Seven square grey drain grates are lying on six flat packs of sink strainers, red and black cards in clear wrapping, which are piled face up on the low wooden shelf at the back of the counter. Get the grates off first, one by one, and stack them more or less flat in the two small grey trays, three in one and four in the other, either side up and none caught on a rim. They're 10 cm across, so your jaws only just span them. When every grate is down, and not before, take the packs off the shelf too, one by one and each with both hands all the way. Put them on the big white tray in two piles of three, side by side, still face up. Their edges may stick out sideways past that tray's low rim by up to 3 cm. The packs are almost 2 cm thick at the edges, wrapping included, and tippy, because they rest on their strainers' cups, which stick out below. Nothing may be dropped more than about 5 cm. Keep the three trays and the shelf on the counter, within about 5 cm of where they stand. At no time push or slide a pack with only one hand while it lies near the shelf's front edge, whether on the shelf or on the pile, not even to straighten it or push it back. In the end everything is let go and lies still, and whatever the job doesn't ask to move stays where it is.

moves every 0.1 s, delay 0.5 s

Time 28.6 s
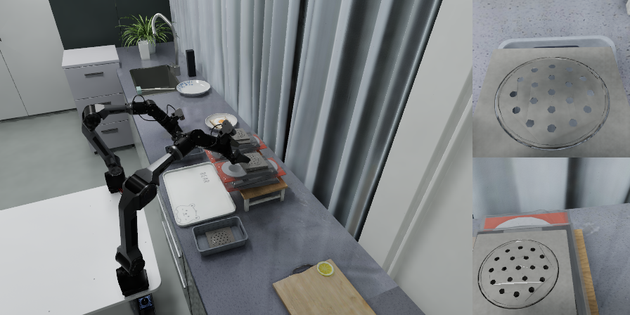C535 R509674508584548526530500405104 L431713594551583521535502406100

hold
hold
R501502502 L500502500
R502505504 L499504500
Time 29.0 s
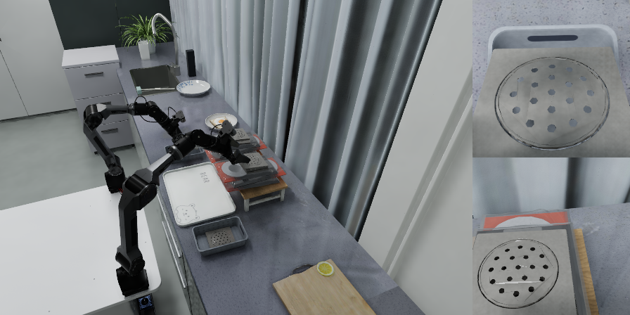C535 R509675508584548526530500405104 L431716594549585519535500406100

R504511509499500501500 L497511499
R506518514499500502500 L497516499
R508522517499500503500 L497516499
R508520517 L499513499
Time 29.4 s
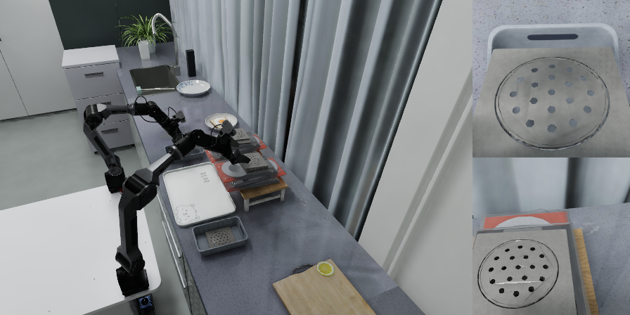C535 R509675508584548526530500405104 L431716594549585519536500407100

R506514514500500502500 L500509499501501497490
R504507510 L501504500501501497490
R504504508 L501501500501501497490
R503503507 L501500500502501497490
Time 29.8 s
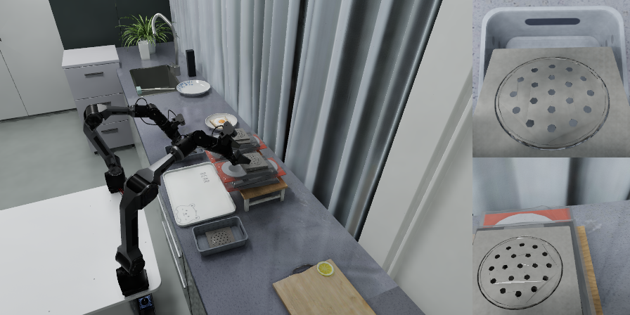C535 R510678510583550526530500405104 L429721593547587518536500407100

R503504507500500500500 L501501500502501497490
R503504507 L501501500501500497490
R503504507 L501501500501500497490
R502502506500500500500 L501499500501501497490
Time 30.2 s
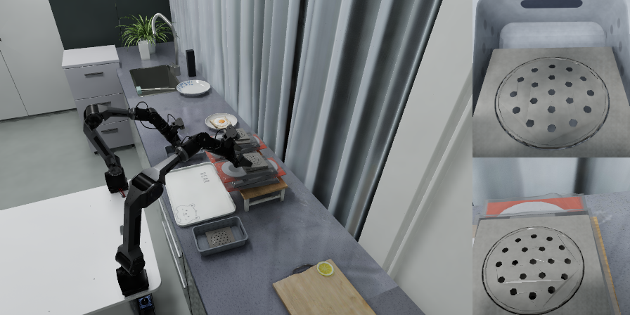C535 R512684514581552526530499405104 L428726592546587517536500407100

R502501505 L502498500501501497490
R501499503 L503496500501501497490
R501498502 L503496501
R500497501 L502496501
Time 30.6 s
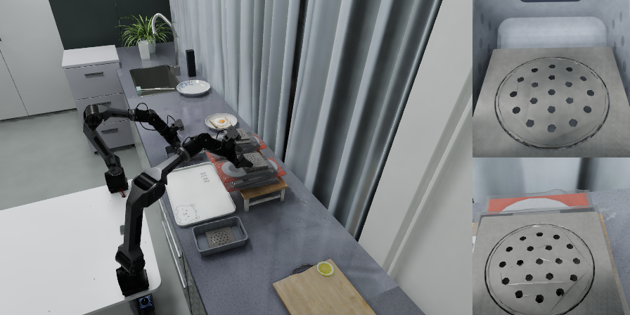C535 R513686516581553525531499405104 L427728592547587518536500407100

R500497501 L502496500
R500497501 L502496500
R500497501 L501498500
R500498501
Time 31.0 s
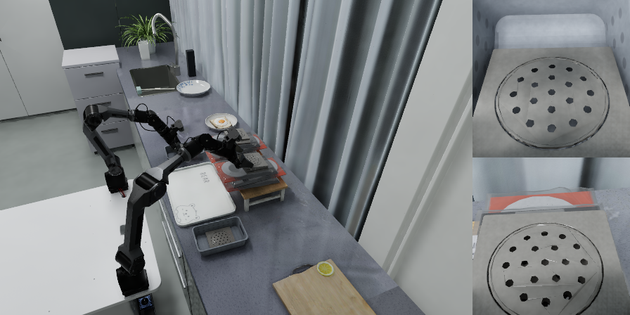C535 R513688517581553525531499405104 L427728592547586517535500406100

hold
hold
hold
hold
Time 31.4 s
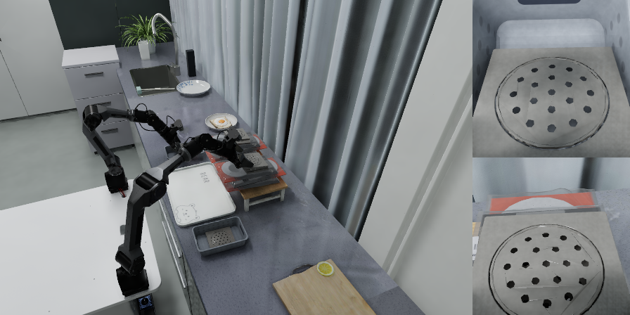C535 R513687517581553526531499405104 L428728592549585518535500406100

hold
hold
R501500499
hold
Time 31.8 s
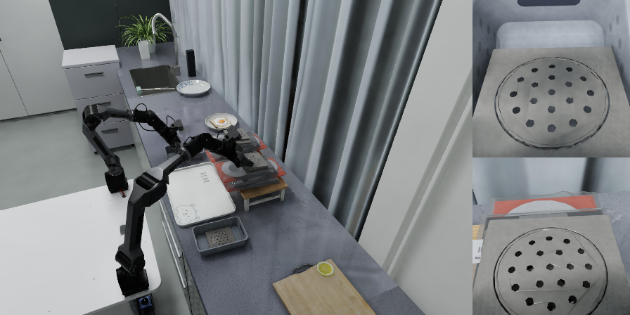C535 R513687518581552526531499405104 L428727592549585518535499406100

R501500498
R501500498
R501500498
R502500498
R502500498
R502500498
R501500498
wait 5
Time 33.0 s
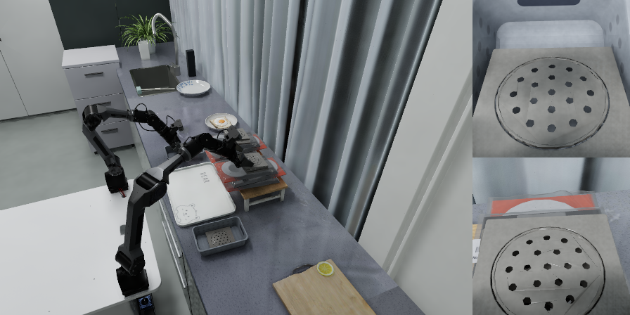C535 R513687517581553525530499405104 L428727592549585518535499406100

R500502500 L500500500500500500514
R500503500 L500500500500500500505
R500507501 L500499500
R500508501
R500507500 L500495500
R500503500 L500490500
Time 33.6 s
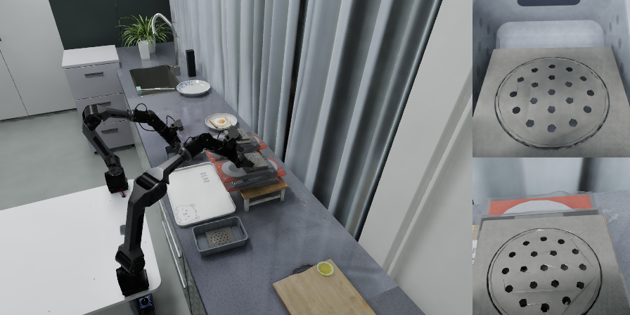C535 R514687517581553525530499405104 L428727592549585518535499406100

R500500499 L500487500
R500497499 L499488499
R500496499 L498490499
R500496499 L498491499
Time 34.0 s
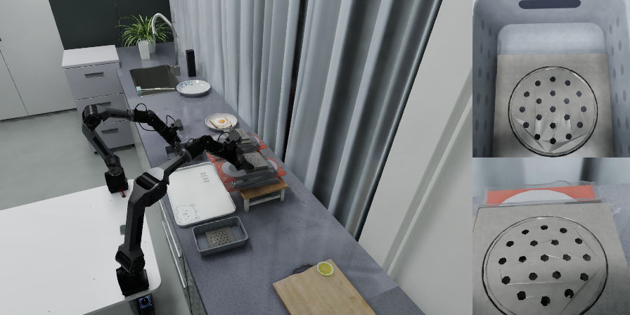C535 R513690517580554525531498405104 L428727592550585518535500406103

R500496499 L498491500
R500496499 L498490501
R500497499 L497493501
R500498499 L497496500
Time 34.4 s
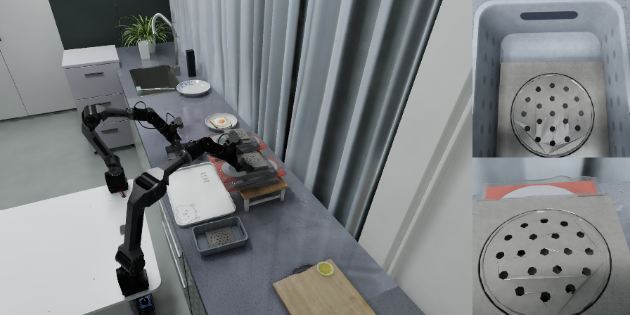C535 R513692517580554525531499405104 L429723592551584518535499406103

R500499500 L497499500
L498500501
L498499501
L498499501
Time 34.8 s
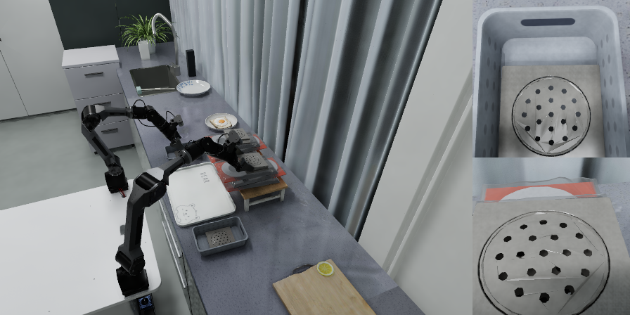C535 R514692517581553525531499405104 L429721592551584518534499406103

hold
hold
hold
hold
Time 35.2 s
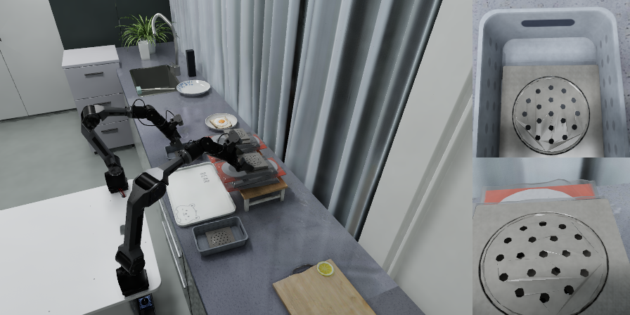C535 R514691517581553525530499405104 L428720592551584518534499406103

hold
R500500500500500500482 L503495499501500499500
R499500500500500500482 L506489497501501497500
R499500500500500500487 L511476494502503493500
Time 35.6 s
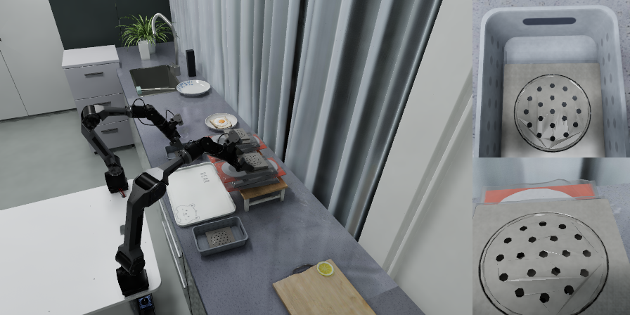C535 R514691517581553525530499405104 L428720592550585518535499406103

R500500500500500500487 L515466490503505490500
R499500500500500500487 L517463488503506488500
R499499500 L516461486503506487500
R499498500 L516459485503506487500
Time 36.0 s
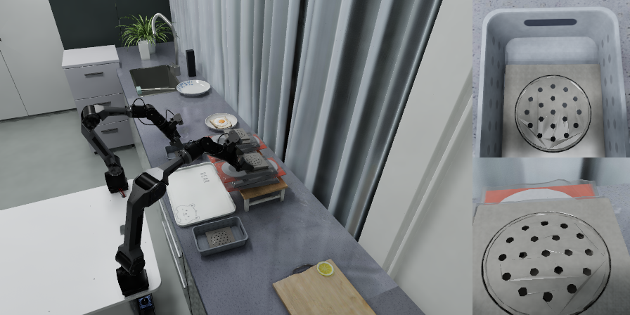C535 R514691517581553525530499405100 L428719593550585518535500406103

R499497500 L516456484503507486500
R499497500 L512467488502505489500
R498493500 L512467488502505490500
R498489499 L514463487502505489500
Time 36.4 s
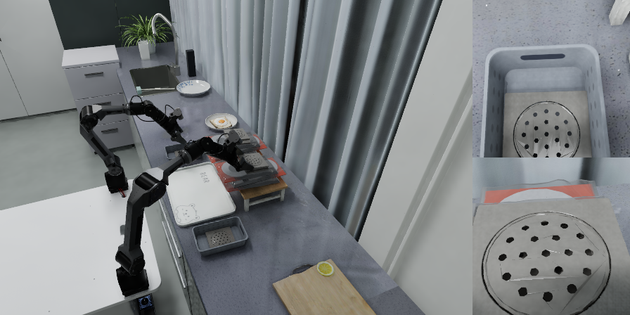C535 R514691517581553525530499405100 L432711592557580520533500406103

R497486499 L515458485503505487500
R497484491500500501490 L524461487502504489500
R497484483 L533466490502501491500
R498485479499499502490 L535473495502500493500
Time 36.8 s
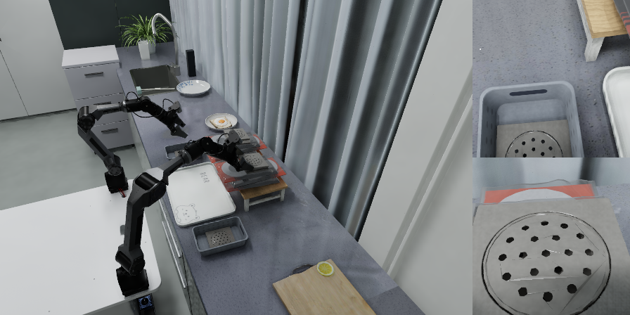C535 R514691517581553525530499405100 L437699588568571518527499404103

R500489469 L538483497501498496500
R499495462498499503490 L542486497501497496500
R499499458498499504490 L545487495501496496500
R500498473499499503490 L532489497502497496500
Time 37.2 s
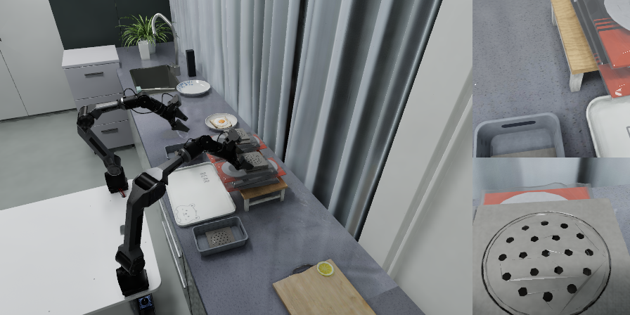C535 R513689516581554525530499405100 L442687584575564517523499403103

R498498474 L532489495502497495500
R495501471500498502490 L535487492502497494500
R494503464500498503490 L542484489502496493500
R497501475 L530486492503497494500
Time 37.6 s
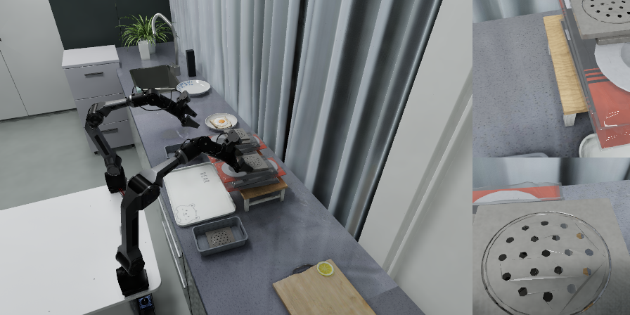C535 R512685504579556523530498405100 L455683584576562519525499403103

R495505477501498502490 L528486491503497493500
R492510475501498503490 L530484489503497492500
R491514471500498504490 L534482486503497491500
R490521474500499505490 L526483488503498492500
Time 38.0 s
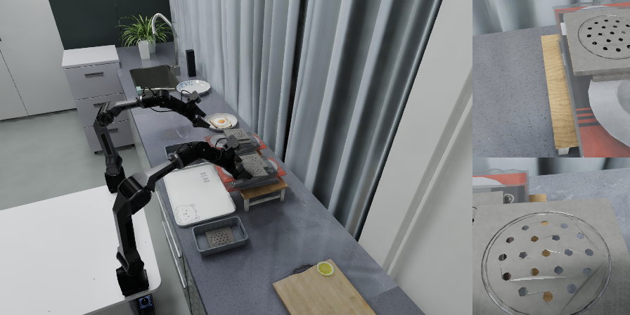C535 R511684492578559522530497405100 L467682582576561523530499405103

R489528478499499507490 L517483491503499493500
R488533481499499508490 L510481494503499493500
R488537483499500510490 L504479496503500493500
R487538485499500510490 L500479498504501494500
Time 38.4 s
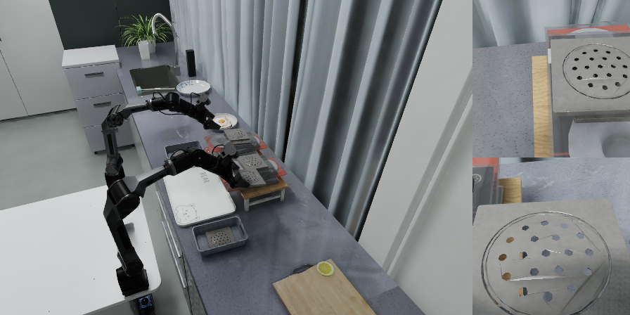C535 R508685481576561522530497405100 L478683579577558527534499406103

R486539485499500510490 L498478499504501494500
R492529492500500508490 L498478499504501495500
R491530493501500508490 L497478499504501495500
R489531492501500509490 L497479499504501495500
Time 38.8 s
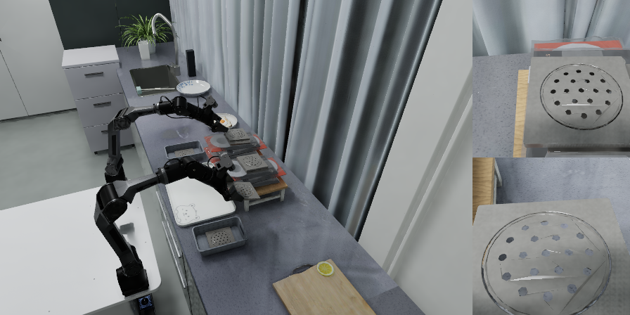C535 R502692470572567519529495405100 L485684576577556529537498407103

R487534491500501510490 L497482500503501495500
R489532492500501509490 L497485500502501496500
R494523498501500507490 L499489499501501497500
R495521499502500507490 L500495499
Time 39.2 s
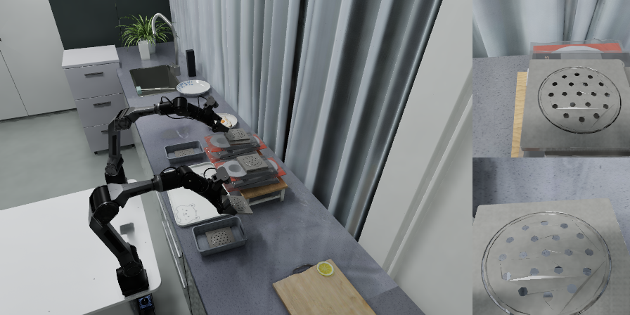C535 R496701463567573516529494404100 L486683576578556530537498407103

R496520500502500506490
R496521500502501507490
R496520501502501507490
R497518502502501506490
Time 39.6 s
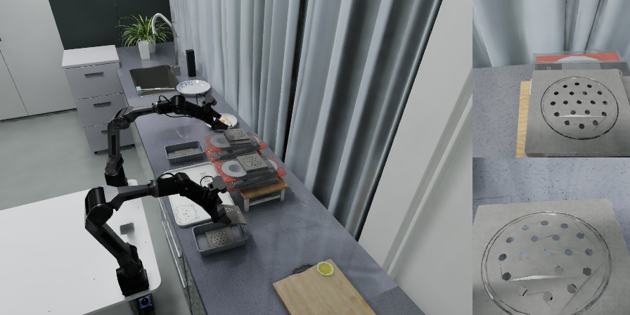C535 R491708458562577513528494404100 L485679576579553531537499407103

R497518502502500506490
R498519502502500506490
R499517503502500506490
R500516504502500506490
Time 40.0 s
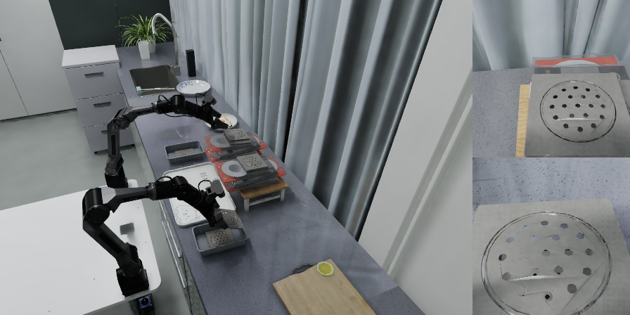C535 R489711456561579513528494404100 L485679576580552530536499407103

R500515504502501506490
R501515504502501506490
R501514505502501505490
R501514505502501505490
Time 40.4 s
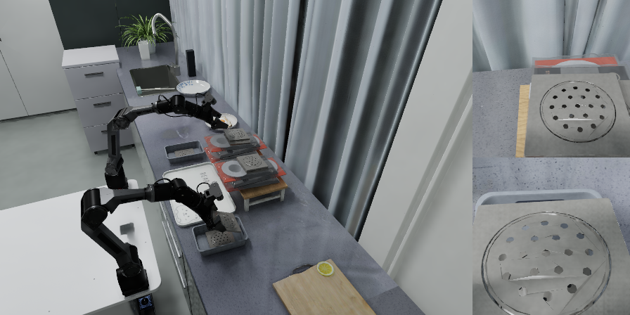C535 R487713454559580512528494404100 L485679576580552530536499407103

R502513505502501505490
R502513506502500505490
R502512506502500505490
R503511505502501505490
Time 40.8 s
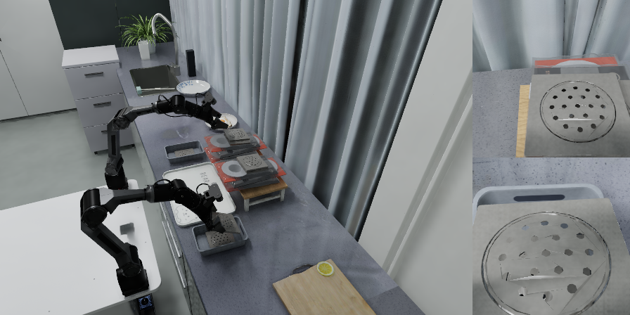C535 R486713454559580512528494404100 L485679576580552530536499407103

R502509503501500503490
R502505502
hold
hold
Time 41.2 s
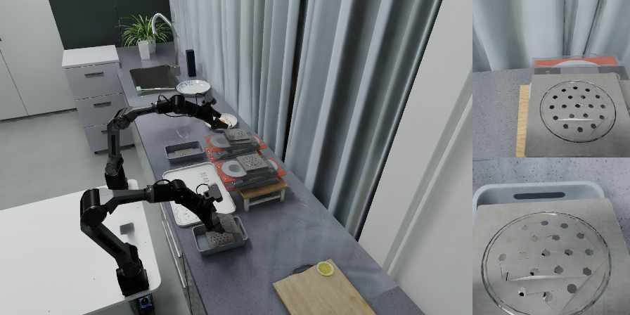C535 R486714454558580512528495404100 L485679576580552530536499407103

hold
hold
hold
R499502499 L502503499
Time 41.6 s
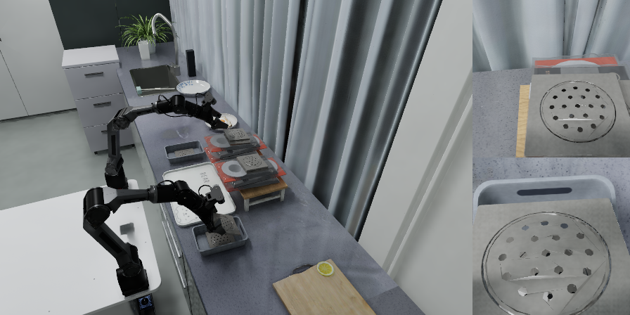C535 R487716455556582513528497404100 L485679576580552530536499407103

R498504499 L504505499
R496511499 L509512497500500501500
R494516499 L514519495500500503500
R494518498 L517524494499500504500
R494515499 L516522495499500503500
R495511499 L513517497
R496507499 L509511497499500501500
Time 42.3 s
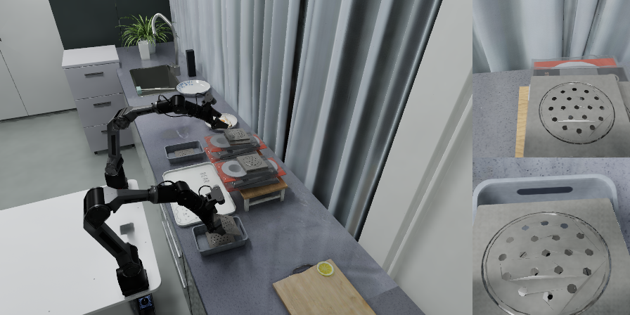C535 R487717455555582513528497404100 L486678575580551530536499407103

R497504499 L508508497
R497503500 L507506498
R497502500 L507507498499500501500
R497503500 L507507498
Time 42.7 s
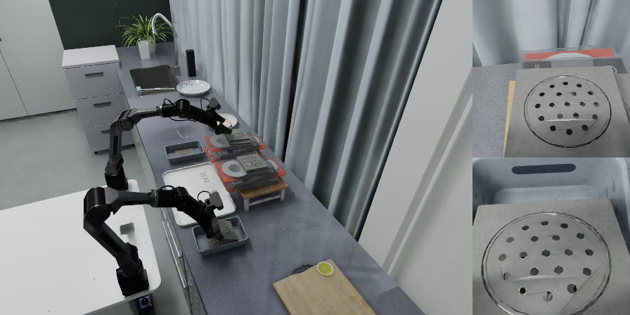C535 R485724455554583513528497404100 L490685574579554529535500406103

R497502500 L506506498
R498500500 L504506498
R498499501 L503504498
R498498501 L502502498
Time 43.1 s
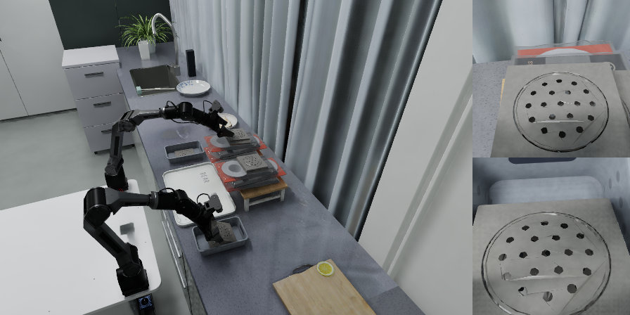C535 R484726454554583513528497404100 L492688573578555529535500406103

R498498500 L502501499
R498498501
R498498501
hold
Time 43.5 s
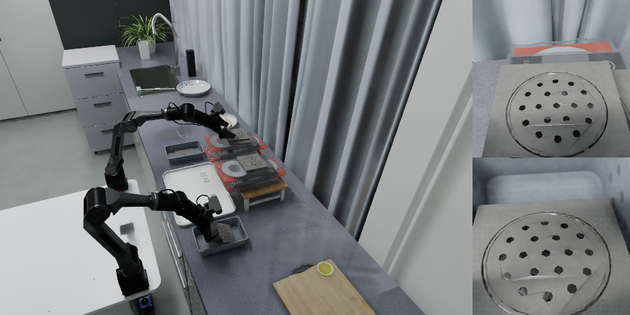C535 R484727454555583513528497404100 L494690573578556529535500406103

hold
hold
hold
hold
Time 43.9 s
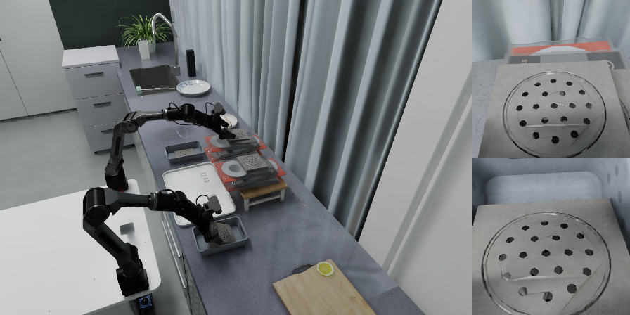C535 R484727454555582513528497404100 L494690573578556529535500406103

R500500500500500501514 L500502500
R500500500500500501505 L500504500
L500508500
L499512501
R500494500 L499514500
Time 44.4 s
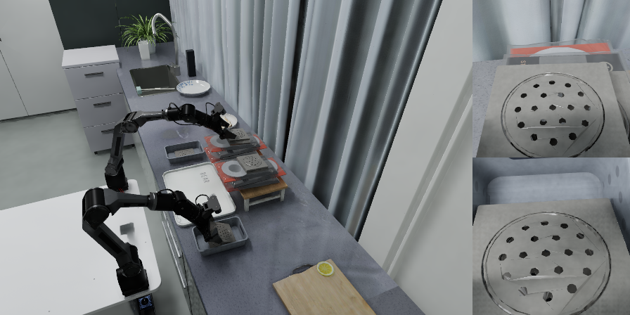C535 R483727454556582513528497404100 L494690572578556528535499406103

R500489500 L499510501
R500487500 L498505501
R499489500 L498501500
R499491500 L498499501
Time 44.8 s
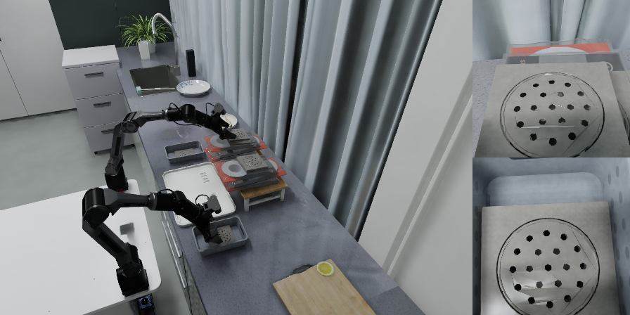C535 R483727454556582513528497404103 L494691572578556529535499406103

R499491499 L498498501
R499491499 L497498501
R499491499 L497498501
R499494499 L498498501
